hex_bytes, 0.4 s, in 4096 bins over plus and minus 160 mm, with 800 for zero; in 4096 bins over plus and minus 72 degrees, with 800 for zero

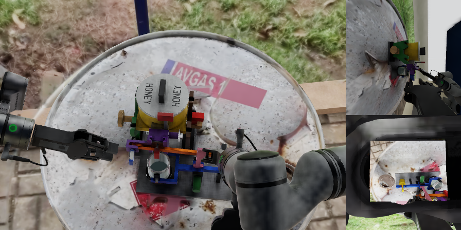R 95 721 341, -1 85 52, -99 -7 9, 9. L -120 707 340, 92 38 -6, 38 -93 -4, 29. Camera 846, 0 86 51, 100 0 0

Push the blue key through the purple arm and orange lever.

8007FE7F68028047F5FFF8018027FC8008008008AF
